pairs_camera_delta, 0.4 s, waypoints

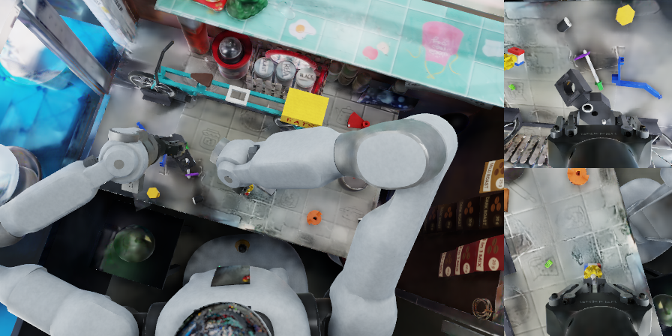R -12 45 1086, 3 20 98, -54 83 -15, 8. L -207 -71 1061, 19 -17 97, -96 -24 15, 51. Camera 1182, 0 -18 -98

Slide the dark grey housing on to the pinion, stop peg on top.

R: position x=-1 y=+0 z=-3 rotation rx=-0.3 ry=-0.1 rz=+0.1 grip=+21 | L: position x=+28 y=+15 z=-6 rotation rx=+1.6 ry=+0.4 rz=+8.0 grip=-14
